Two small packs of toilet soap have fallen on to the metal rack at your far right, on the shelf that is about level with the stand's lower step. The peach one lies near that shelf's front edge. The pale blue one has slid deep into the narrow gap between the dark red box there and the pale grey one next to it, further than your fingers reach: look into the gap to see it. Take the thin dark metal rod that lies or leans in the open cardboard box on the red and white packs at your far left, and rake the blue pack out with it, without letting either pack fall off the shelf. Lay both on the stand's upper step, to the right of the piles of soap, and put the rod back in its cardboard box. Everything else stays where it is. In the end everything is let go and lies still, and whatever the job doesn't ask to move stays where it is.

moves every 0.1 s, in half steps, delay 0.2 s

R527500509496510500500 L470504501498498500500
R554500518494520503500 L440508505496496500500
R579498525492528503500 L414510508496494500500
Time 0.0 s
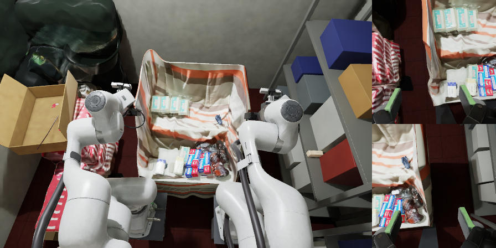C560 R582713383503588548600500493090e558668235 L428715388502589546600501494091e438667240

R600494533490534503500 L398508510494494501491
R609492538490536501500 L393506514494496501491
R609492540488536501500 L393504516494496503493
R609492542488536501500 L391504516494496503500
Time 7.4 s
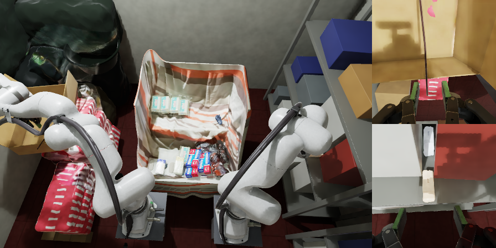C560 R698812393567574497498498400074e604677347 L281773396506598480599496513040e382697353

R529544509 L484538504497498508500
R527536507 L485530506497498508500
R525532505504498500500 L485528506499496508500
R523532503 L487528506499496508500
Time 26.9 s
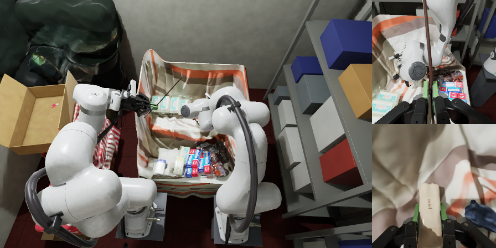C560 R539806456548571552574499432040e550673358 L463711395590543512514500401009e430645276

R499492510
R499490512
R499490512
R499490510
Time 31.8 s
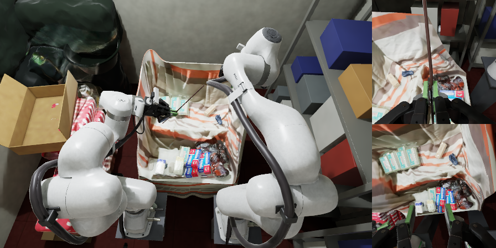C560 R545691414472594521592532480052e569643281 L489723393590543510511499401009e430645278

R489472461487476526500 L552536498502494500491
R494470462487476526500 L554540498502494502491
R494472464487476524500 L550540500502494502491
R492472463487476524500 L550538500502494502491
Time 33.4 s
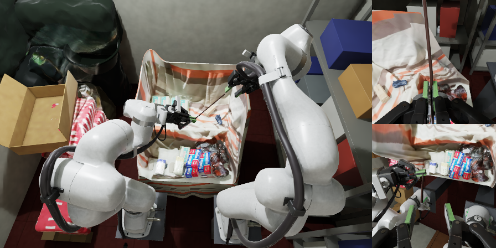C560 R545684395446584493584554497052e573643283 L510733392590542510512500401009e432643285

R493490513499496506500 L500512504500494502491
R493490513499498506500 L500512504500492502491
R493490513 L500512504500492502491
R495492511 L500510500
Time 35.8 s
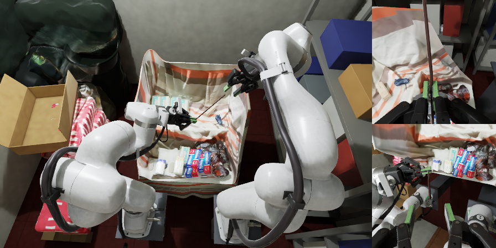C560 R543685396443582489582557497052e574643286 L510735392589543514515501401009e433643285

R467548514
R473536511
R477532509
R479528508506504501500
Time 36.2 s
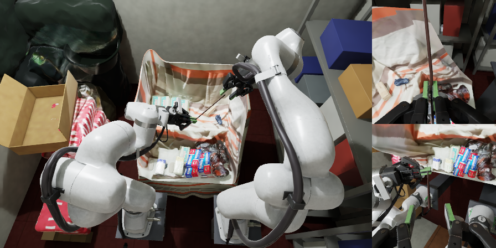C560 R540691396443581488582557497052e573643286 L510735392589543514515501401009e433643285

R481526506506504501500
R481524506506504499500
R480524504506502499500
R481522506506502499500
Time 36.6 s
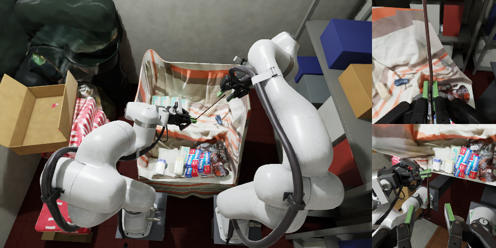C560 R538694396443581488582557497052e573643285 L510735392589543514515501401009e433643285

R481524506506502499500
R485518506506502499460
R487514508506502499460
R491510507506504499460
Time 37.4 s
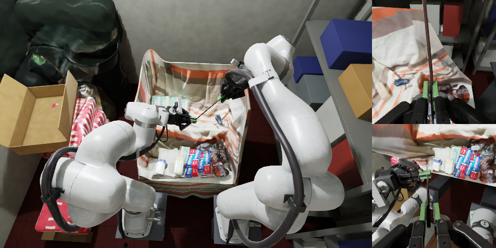C560 R536696396443581488582557497006e573643284 L510735392589543514515501401009e433643285

R497508506502502500494
R496506504502502500494
R498506504
R498504504
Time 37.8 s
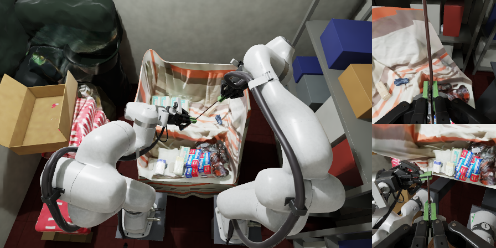C560 R535696396443581490582557498006e574643283 L510735392589543514515500401009e433643285

R500504502 L504496500
L504496500
L504496500
L504496500
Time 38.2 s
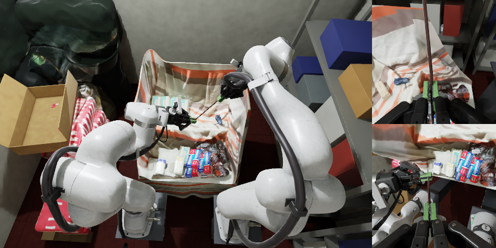C560 R535697397443582491582557498006e574643283 L510735392589543514515500401009e433643285

L504496500
L504496500
L504496500
L504496500
L504496500
L504496500
L504496500502502500540
L502496500502502500540
L502496500502502500540
R502496500 L494506501500498500530
R504490500 L488514499498498502521
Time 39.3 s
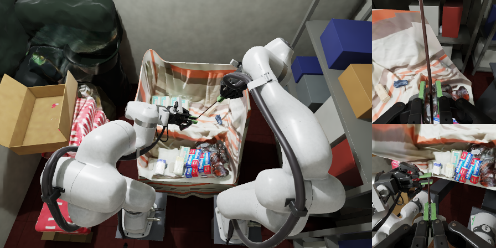C560 R534698397443582491582557497006e574643283 L512733392590542513513501401033e433643285

R504488500 L488516499498498502512
R504488500 L488516499
R504488500 L488514499
R504490500 L488510501
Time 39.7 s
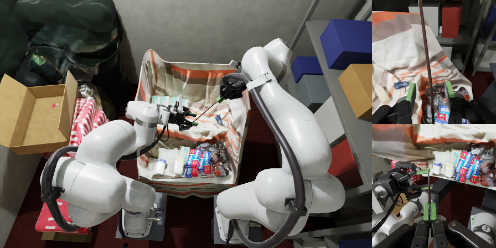C560 R534698397443582491582557497006e573643283 L512733392590542512513501401050e433643285

R504494498 L490506503
R504496496 L493504505
R501500494 L496502504
R501500494
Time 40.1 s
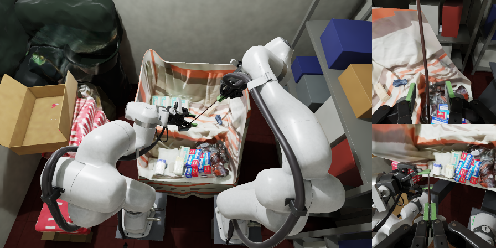C560 R535697397443582492582557498006e573643283 L510735392589543513514500401050e433643285

R502500496
R531500486491496495494 L490494499
R558500477486494487494 L480488498
R581502473484492482494 L469482495
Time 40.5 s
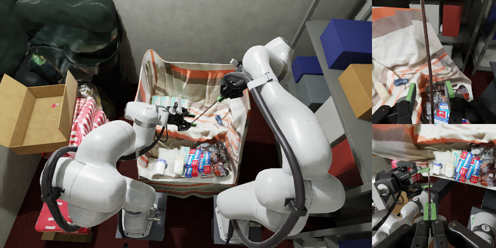C560 R535697396443581490582557497006e574643284 L510735392589543513514500401050e432643285

R596504475483490478494 L467476492
R598506475481488476494 L466470486
R596508477481486476494 L468468482
R598512479483486474494 L467468480497500494500
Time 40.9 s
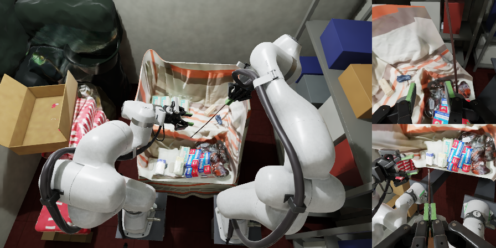C560 R547696390449584481586551495006e574643285 L505734393588545514515502401050e432643283

R598514481485486474494 L467468480497500494500
R598514481487488473494 L467468480495500494500
R598518481489488471494 L480474480495500494500
R600522480489490471494 L490478483
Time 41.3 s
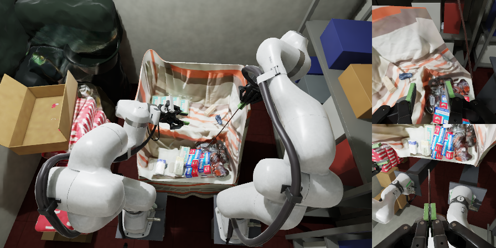C560 R561697385460587471591540494006e573643289 L499732393588544514515502401050e431644280

R598524481491490471494 L500484484
R599528483492490469494 L504486483
R599532485494492468494 L504488485
R597534485496492468494 L504488485
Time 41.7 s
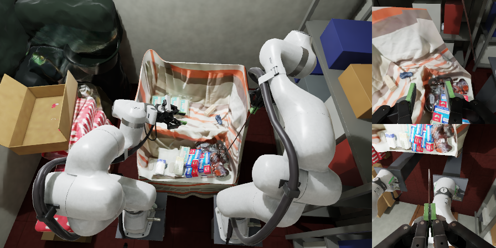C560 R575700381473590465596527495006e573642290 L498730392589544515515502401050e430645278

R595542485498492466494 L503488490
R593550487502492466494 L501492492
R589554490504492465494 L500494496
R588560496508492467494
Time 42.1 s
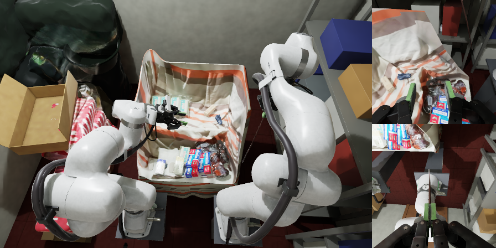C560 R589704378488591461599511494006e573642290 L498729391589543513515500401050e430645277

R589562500510492469494
R585562502512490468494
R583564507514490468494
R582564511515490470494
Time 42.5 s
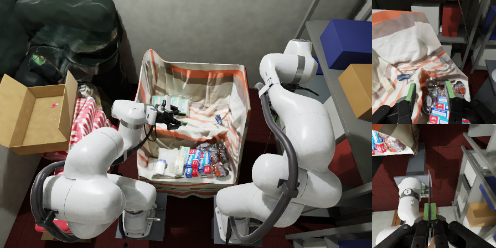C560 R603711377502592462600495494006e572642289 L498729390589543514515500401050e430645276

R580564513515490470494
R578566517517490472494
R579568521517490472494
R575566524517490472494
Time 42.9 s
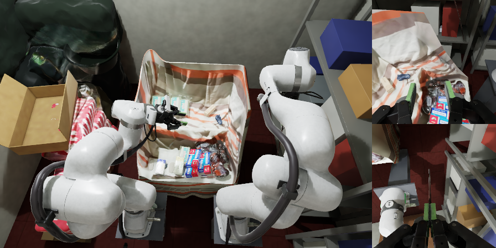C560 R615719378516592465598482496006e573643288 L498729390589543514515500401050e430645276

R573566526517490474494
R574568530517490474494
R572568534515490474494
R573570538515490474494
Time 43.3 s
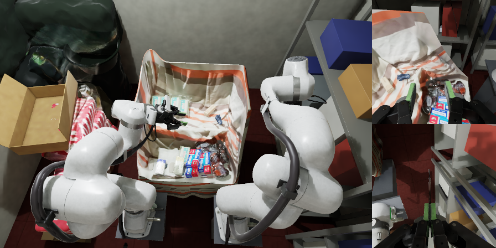C560 R627727381527592471596471497006e573643289 L498729390589543514515500401050e430645276

R571572540515488474494
R569570542515488476494
R569570542515488476494
R569570542515488476494
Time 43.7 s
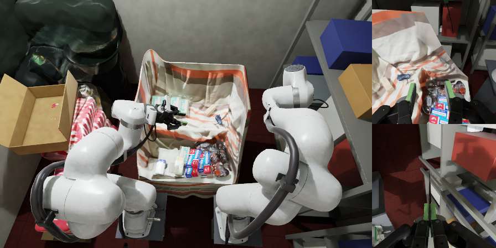C560 R639736384538589477592460496006e573642292 L498729390589543514515500401050e430645276

R567568543515488476494
R566570545516486478494
R564570545514486478494
R559566544514486480494
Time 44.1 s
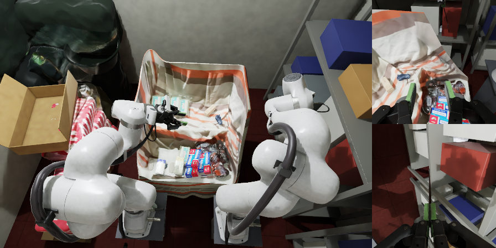C560 R650744388548586483587450495006e573643299 L498729390589543513515500401050e430645276

R541552538510488485494
R532546537511488487494
R526538535509488489494
R524534535509488489494
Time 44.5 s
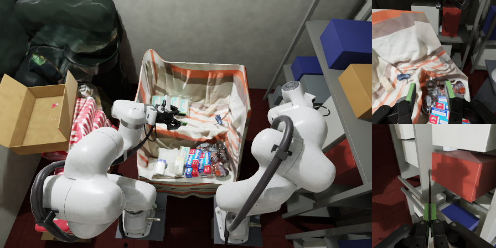C560 R659752391555582487582444495006e574643306 L498729390589543513515500401050e430645276

R522530532509488489494
R518526532509490491494
R514522533507490493494
R510518531507490493494
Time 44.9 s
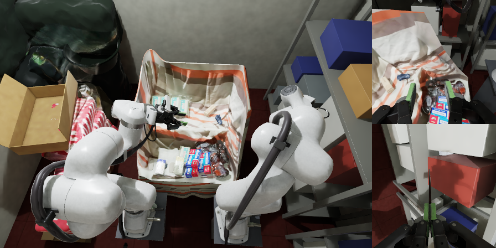C560 R663756393559580489580440494006e574644311 L498729390589543513515500401050e430645276

R510516531507488493494
R510518531507488493494
R507518529507488495494 Le510500499
R503514528506490497494 Le510500499
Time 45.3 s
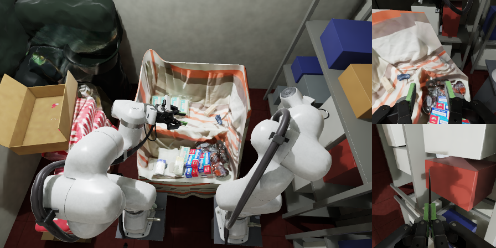C560 R666758394562578491578438494006e575645314 L498729390589543513515500401050e430645276

R497510527506490497494
R493508525506490497494
R491506523506488499494
R491506523504488500494
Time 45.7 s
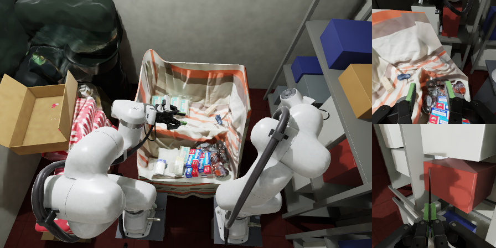C560 R667759394562578491577437493006e575645316 L498729390589543513515500401050e431645276

R491506523504488500494
R492508517502490500494
R491506509502494500494
R492506503
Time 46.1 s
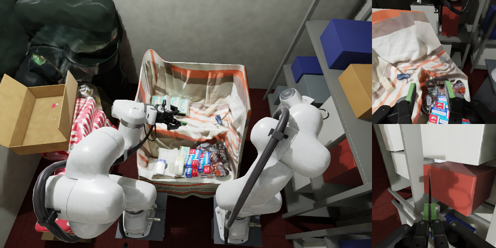C560 R667759397563577494577437495006e575646316 L498729390589543513515500401050e431645276

R494504499
R496502496
R496500496
hold
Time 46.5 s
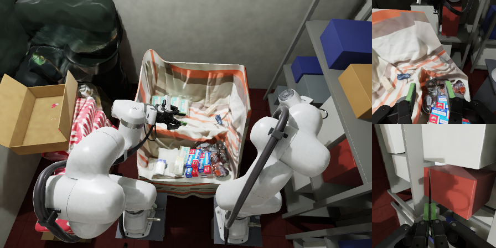C560 R667760398563577496577437496006e575646317 L498729390589543513515500401050e431645276

hold
hold
hold
hold
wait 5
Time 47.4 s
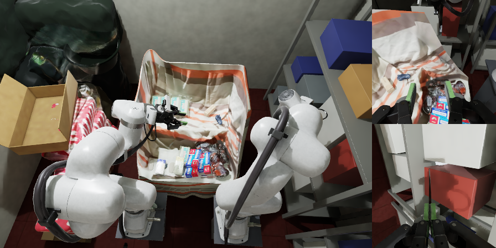C560 R666760397563577496577437496005e575646316 L498729390589543513515500401050e431645276

hold
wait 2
R528512499499500494494
R556522498499500490494
R578534497498502486494
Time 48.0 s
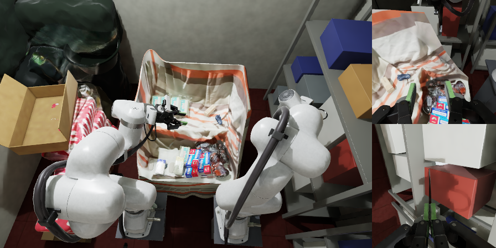C560 R667759397564577496577436496005e575646317 L498729390589543513515500401050e431645276

R597544501498502484494
R608548508500502482494
R608548514500500482494
R608552516498500482494
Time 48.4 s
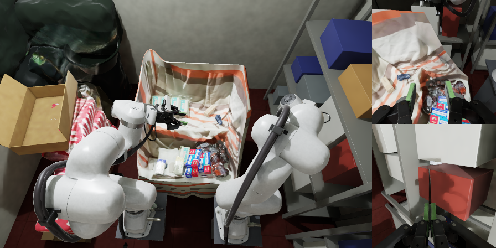C560 R676763394568573496573432496005e577648322 L498729390589543513515500401050e431645276

R610554516498500482494
R609554518498500480494
R609558518498500480494
R608562516498498480494
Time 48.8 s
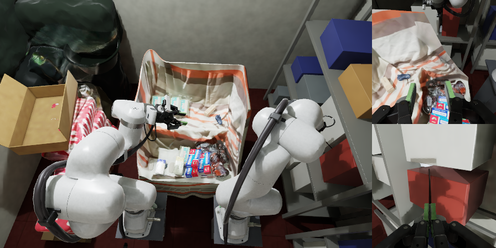C560 R688769394573568495568426495005e580654333 L498729390589543513515500401050e431645276

R605562516498498482494
R607564516498498482494
R607564516500498482494
R603564518500498482494
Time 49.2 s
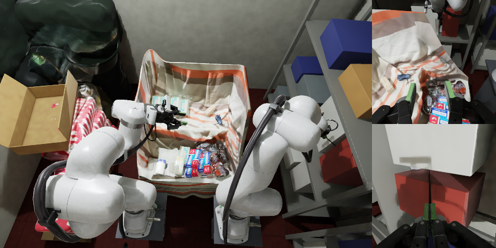C560 R701777393579561494561421496006e584662344 L498729390589543513515500401050e431645276

R599572519499496488494
R593580520499496492494
R581582521500496500494
R569584520500496504494
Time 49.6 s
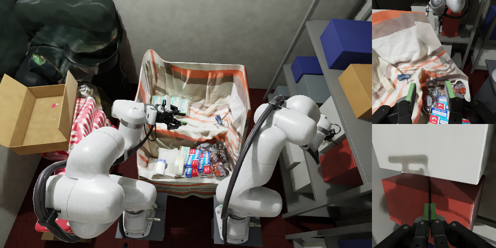C560 R714786392583556493556417496006e591674353 L498729390589543513515500401050e431645276

R549566523503496506494
R533546522
R513514523503498510494
R497490523504498516494
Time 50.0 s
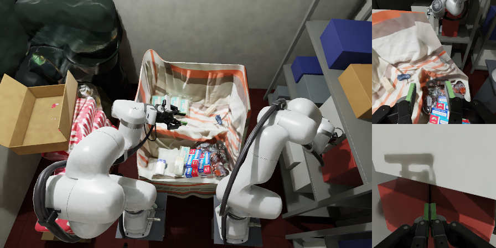C560 R719793392582558494557418497006e596680355 L498729390589543513515500401050e431645276

R484472522503498524494
R476458515503498528494
R459452507502498532494
R444452500502498534494
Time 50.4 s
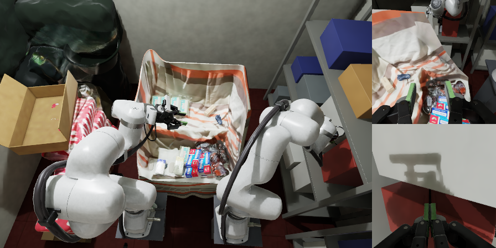C560 R719790395578563495563422495006e597677352 L498729390589543513515500401050e431645276

R425468496499498526494
R411484494496498519494
R399502493495500513494
R397512494495502509494
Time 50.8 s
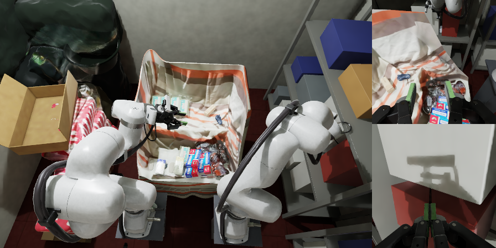C560 R713782396570571498571430494006e597669344 L498729390589543513515500401050e431645276

R397514494493502507494
R398512492494502505494
R400510491496504502494
R402508491
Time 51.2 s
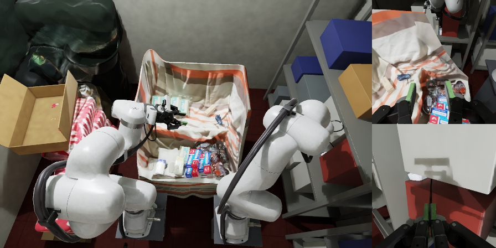C560 R700783398568573498573432496006e592663341 L498729390589543513515500401050e431645276

R420506489
R438504487
R454504487
R462504486
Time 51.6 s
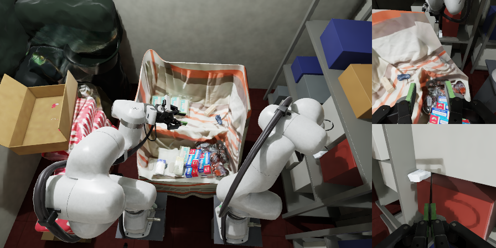C560 R688783398568574498574432496006e588660339 L498729390589543513515500401050e431645276

R473506489
R479506490
R491478491
R499450490
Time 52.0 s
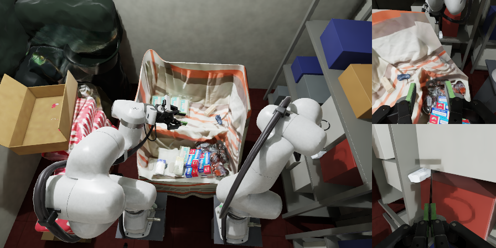C560 R685783398567574498574433495006e586658337 L498729390589543513515500401050e431645276

R495420491
R489402491494502503494
R451400492495502507494
R414408492495502511494
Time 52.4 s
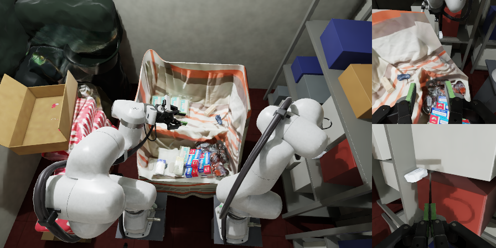C560 R685772399568573498573432494006e583653331 L498729390589543513515500401050e431645276

R382418489495500513494
R366424489494500515494
R396448486493500513494
R434472483493500509494
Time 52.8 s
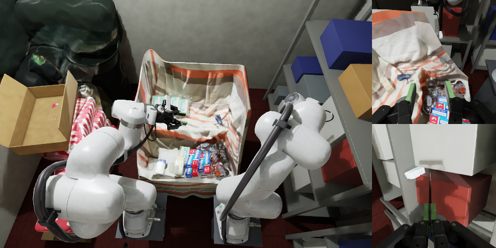C560 R674760400566575498574434494006e579648321 L498729390589543513515500401050e431645276

R467494480493502507494
R488508481493502507494
R492510487493502505494
R495508491493502505494
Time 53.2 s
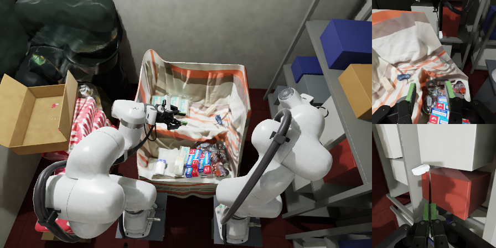C560 R666756399565576499576435494005e575645314 L498729390589543513515500401050e431645276

R497506494494502505494
R498504498
R498500502
R500500504
